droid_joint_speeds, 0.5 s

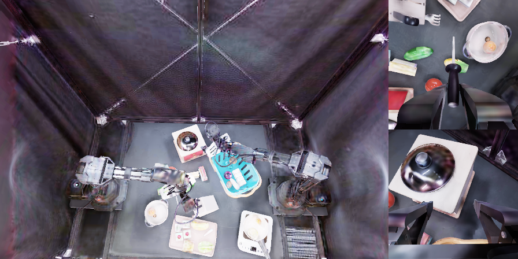R joints -27 3 26 -25 18 43, 234 -42 135, 42 55 -72, 70 -70 -12, 63. L joints -3 10 -10 -2 99 53, -22 102 218, -1 18 -98, -54 83 16, 14. Camera -220 3 1240, 44 2 -90, 3 -100 0

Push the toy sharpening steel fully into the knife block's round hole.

[0.00, 0.00, 0.00, 0.00, 0.00, 0.00, 0.00, -0.42, 0.14, -0.33, 0.34, 0.14, -0.41, 1.00]
